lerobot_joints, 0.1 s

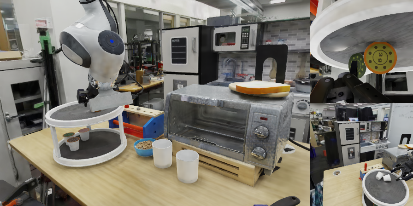R joints 19 7 -9 -144 101 141 -144, 495 186 223, 36 68 -64, -89 46 0, 78. Camera -31 -427 433, 81 52 -28, 53 -85 -5
{"j1.pos": 19.4, "j2.pos": 6.5, "j3.pos": -9.2, "j4.pos": -144.3, "j5.pos": 101.2, "j6.pos": 140.8, "j7.pos": -143.9, "grip.pos": 88}

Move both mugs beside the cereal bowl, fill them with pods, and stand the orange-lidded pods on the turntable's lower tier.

{"j1.pos": 19.9, "j2.pos": 12.1, "j3.pos": -7.8, "j4.pos": -140.2, "j5.pos": 103.9, "j6.pos": 140.7, "j7.pos": -145.9, "grip.pos": 88}
